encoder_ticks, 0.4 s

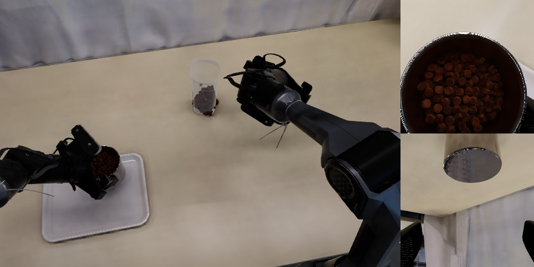R joints 22 110 -76 -58 55 -78, 446 -279 170, 52 -54 -66, 72 69 1, 99. L joints -3 95 -45 -46 36 91, 313 185 88, 28 -44 -86, -84 -54 0, 79. Camera -2 -4 819, 45 -7 -89, -15 -99 0
2301,3297,1186,1392,2672,1161,99,2012,3124,1537,1520,2456,3082,79

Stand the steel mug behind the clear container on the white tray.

2301,3297,1186,1392,2672,1161,100,2070,3081,1593,1495,2472,3149,60
